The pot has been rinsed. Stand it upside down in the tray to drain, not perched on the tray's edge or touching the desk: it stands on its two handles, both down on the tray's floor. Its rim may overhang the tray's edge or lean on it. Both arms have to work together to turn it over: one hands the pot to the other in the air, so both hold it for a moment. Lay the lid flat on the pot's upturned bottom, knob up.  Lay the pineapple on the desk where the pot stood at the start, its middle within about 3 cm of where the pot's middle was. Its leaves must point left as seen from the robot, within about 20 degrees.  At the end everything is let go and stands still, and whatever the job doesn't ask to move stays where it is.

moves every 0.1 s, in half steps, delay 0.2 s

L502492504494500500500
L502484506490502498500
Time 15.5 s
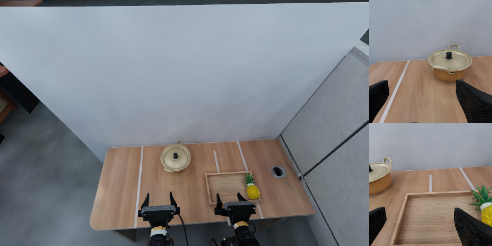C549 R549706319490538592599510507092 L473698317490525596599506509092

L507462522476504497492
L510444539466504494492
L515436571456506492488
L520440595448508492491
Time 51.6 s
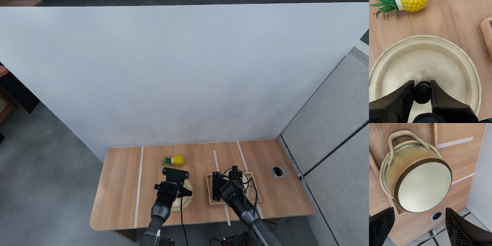C549 R562697326536582544509450586069 L492711326507593536598501478023

R626490424524560491500 L641436524504560494490
R620494413521562489500 L641436522504560494490
R607498401517562487500 L625440520504554494490
R595500394515562485500 L611444517502546494490
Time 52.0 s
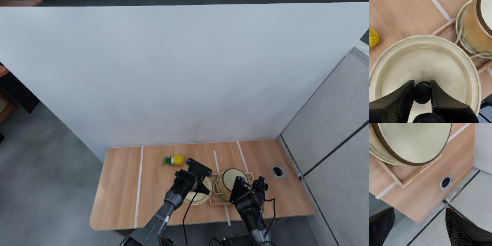C549 R584696314554575539534438571069 L515703330519593531583501445023

R575500399513556487500 L580452512502532494490
R558498409511550486500 L556460509502520494490
R537494434511534488500 L530468505502510494490
R524492455508524490500 L516472503502502494490
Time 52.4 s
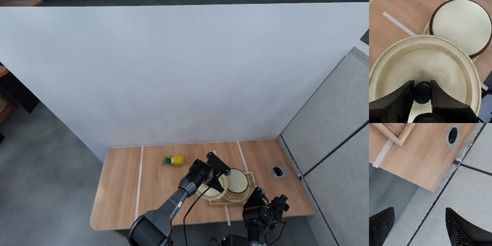C549 R598698297570568522550432553069 L531699333527593524566500425023

R513488479508512494500 L508474502502500494490
R506486492508506496500 L508472504504498492490
R504486498506502496500 L508472504504498492490
R502486500 L508472504504498492490
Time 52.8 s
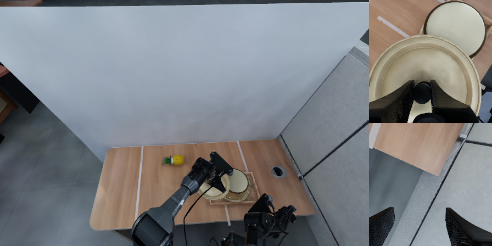C549 R602699289574566513554429545069 L533699333527594522563500422023

R502488500 L506476504504498494490
R502486500 L502482502
R502488500 L500488500
R502490500 L498492500
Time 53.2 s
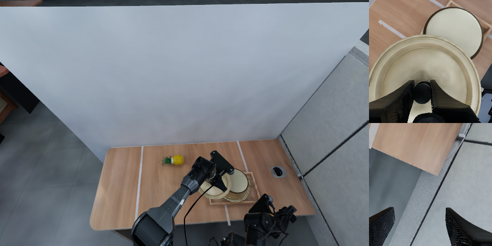C549 R602699289575565514554428544069 L534697333529593523563499422023

R502492500 L498496500
R500494500
R500494500
hold
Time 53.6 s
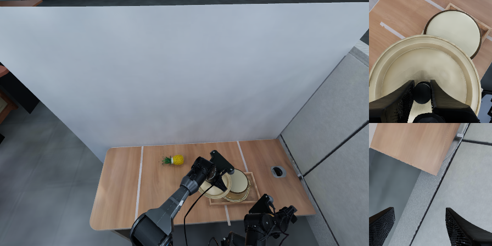C549 R602698289575564515554428543069 L534695333530592524563500422023

hold
hold
hold
L514500503
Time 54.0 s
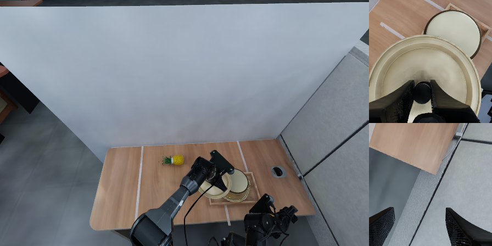C549 R602697289575564514554427543069 L534695333530592524563500422023

L526500503
L560502509
L588510512
L611516517
L621518517
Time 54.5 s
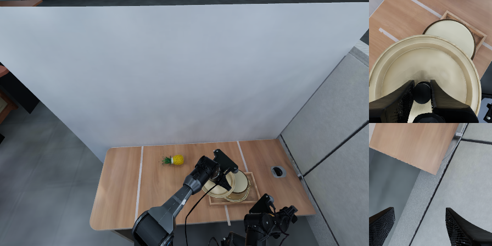C549 R602697289575564514554427543069 L540694334532592525563499423023

L603524517
L582532512
L546540508
L520544505
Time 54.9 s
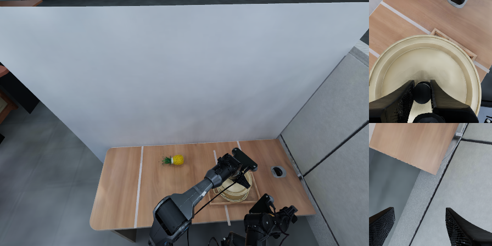C549 R602697289575564514554427543069 L559696336531592524563499423023

L508542506
L504542506
L502544504
L502544504
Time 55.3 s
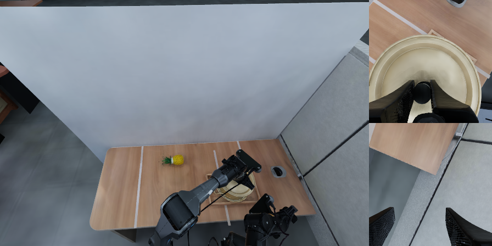C549 R602697289575564514554427543069 L563700337530592524564499423023

L502534504502502502533
L502524504502502502533
L502518504500502502523
L500518502500502504505
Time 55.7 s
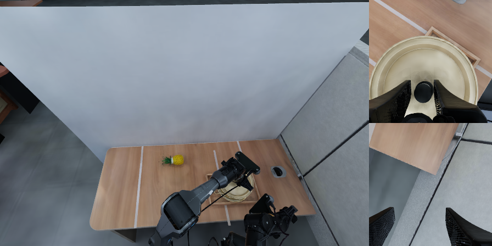C549 R602697289575564514554427543069 L563704337531592524564499423041

L500518502
L500518502
L500516502
L500510502
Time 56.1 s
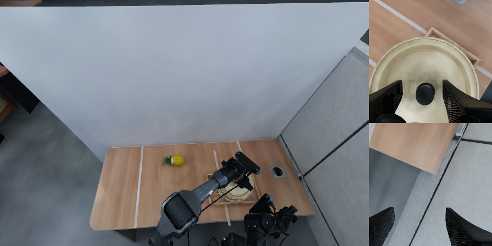C549 R602697289575564514554427543069 L563705337530592524564499423055

L500506500
hold
hold
L500490498
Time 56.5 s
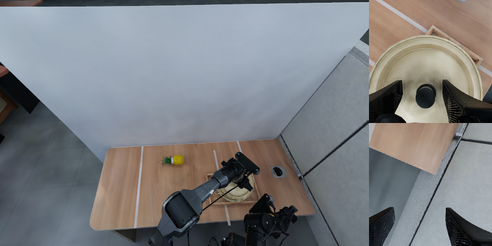C549 R602697289575564514554427543069 L563706337529593524564499423055

L498478498
L488450489
L477422481
L463412470
L456412464
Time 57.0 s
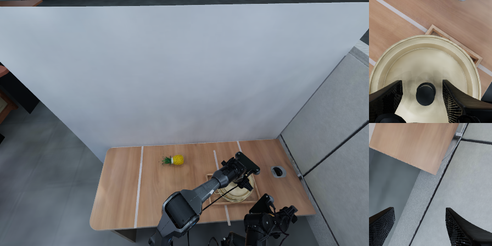C549 R602697289575564514554427543069 L562704337529593523564500423055

L459434468
L467456474
L479474483
L484488489
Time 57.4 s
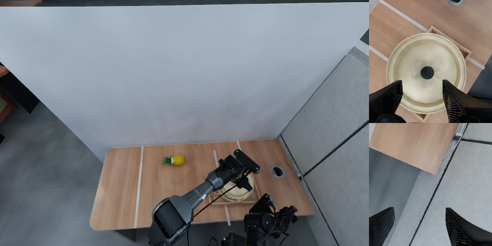C549 R602697289575564514554427543069 L557692332530592524564500423055

L488492491
L490494494
L490492494
L490492494
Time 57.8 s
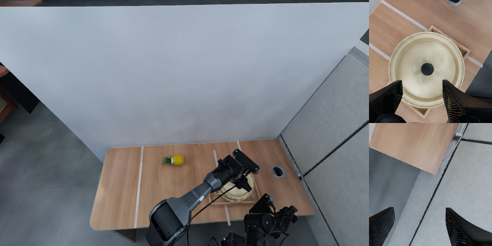C549 R602697289575564514554427543069 L556691331530592524564500423055

L492492496
L496496498
hold
hold
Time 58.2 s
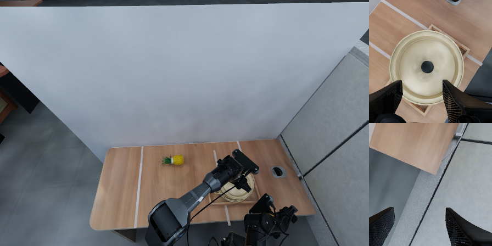C549 R602697289575564514554427543069 L555690331529593524564500423055

hold
hold
hold
hold
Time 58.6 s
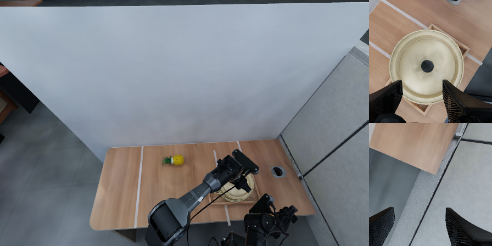C549 R602697289575564514554427543069 L555690331529593524564500423055

hold
hold
hold
hold
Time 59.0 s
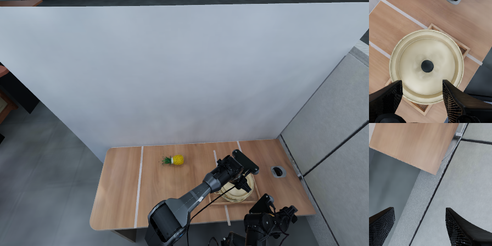C549 R602697289575564514554427543069 L555690331529593524564500423055

hold
hold
hold
hold
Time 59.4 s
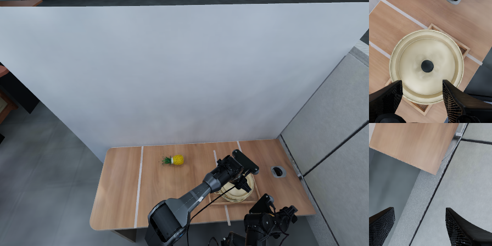C549 R602697289575564514554427543069 L555690331529593524564500423055

done
